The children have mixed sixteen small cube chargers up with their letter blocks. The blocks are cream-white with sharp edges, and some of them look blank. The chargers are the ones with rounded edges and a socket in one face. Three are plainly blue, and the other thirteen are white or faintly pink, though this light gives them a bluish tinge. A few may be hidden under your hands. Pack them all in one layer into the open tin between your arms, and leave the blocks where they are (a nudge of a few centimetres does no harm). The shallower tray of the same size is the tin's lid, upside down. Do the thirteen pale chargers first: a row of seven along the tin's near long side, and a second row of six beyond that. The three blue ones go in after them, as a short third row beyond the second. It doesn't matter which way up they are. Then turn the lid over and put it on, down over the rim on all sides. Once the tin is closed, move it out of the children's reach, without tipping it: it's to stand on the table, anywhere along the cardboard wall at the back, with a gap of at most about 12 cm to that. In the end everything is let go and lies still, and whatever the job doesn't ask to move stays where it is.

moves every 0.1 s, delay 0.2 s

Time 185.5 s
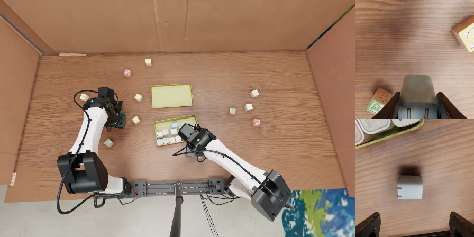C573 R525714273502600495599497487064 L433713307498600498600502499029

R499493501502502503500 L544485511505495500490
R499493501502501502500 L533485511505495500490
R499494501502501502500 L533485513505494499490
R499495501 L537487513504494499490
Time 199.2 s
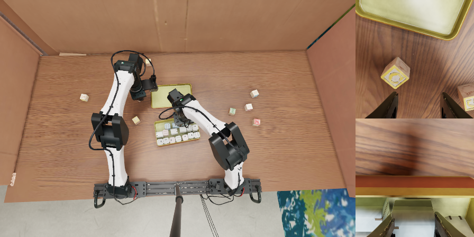C573 R510726314500600498598501519034 L455712343499600498533499405036

R498508495498501499514
R498508495498501499507
R498507496
R499504497
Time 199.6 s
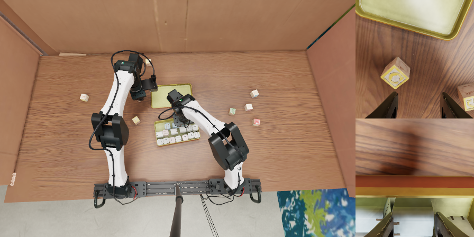C573 R509726313500600498598500518037 L455712343499600498533499405036

R499502498
hold
hold
hold
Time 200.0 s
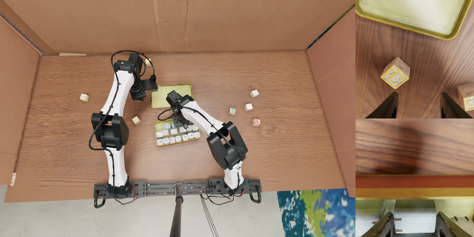C573 R509728313501600496598500517041 L455712343499600498533499405036

hold
R499488501502500502500
R499477501505500504500
R499463501507500505500
R499448501510500507500
R500447503507507509500
R504453503502514509500
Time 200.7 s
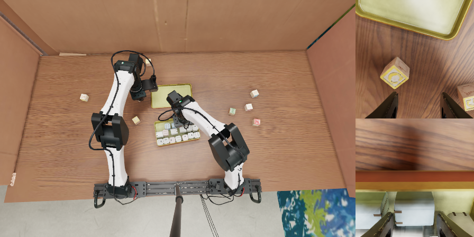C573 R509725312499600499598501517041 L455712343499600498533499405036

R508466506499518510521 L514499496500503500500
R511470512499520512521 L529498492500506500500
R511471512500518511510 L532497492500507500500
R514473512500518511500 L541494491501509500500
